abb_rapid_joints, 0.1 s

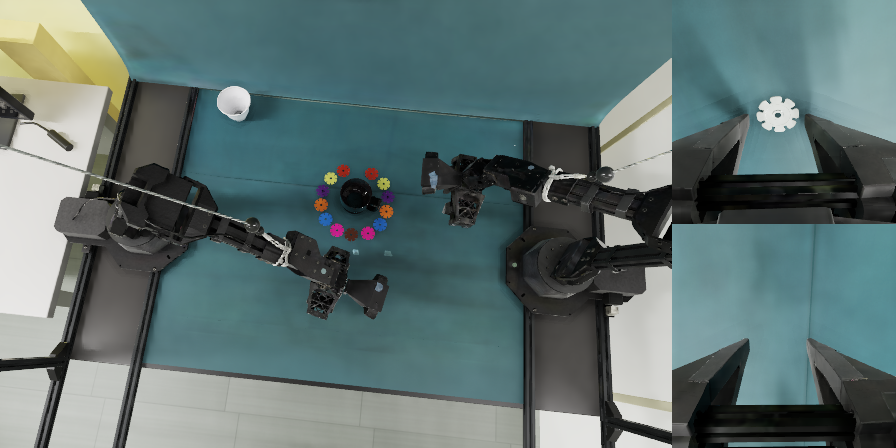R joints -30 -11 46 10 44 -37, 125 -214 71, 0 21 -98, 100 0 0, 42. L joints -12 28 5 0 57 2, -91 35 13, 0 0 -100, -97 24 0, 42. Camera -217 17 1048, 26 2 -97, 11 -99 1
T_ROB_R: MoveAbsJ [-30.1,-10.6,46.4,9.8,43.8,-36.7], vmax, fine, tool0;
T_ROB_R: g_MoveTo 41.5;
T_ROB_L: MoveAbsJ [-11.9,27.7,5.1,-0.2,56.8,2.2], vmax, fine, tool0;
T_ROB_L: g_MoveTo 42.1;

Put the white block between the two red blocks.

T_ROB_R: g_MoveTo 41.4;
T_ROB_L: MoveAbsJ [-11.8,29.7,4.4,-0.5,56.9,2.5], vmax, fine, tool0;
T_ROB_L: g_MoveTo 34.8;
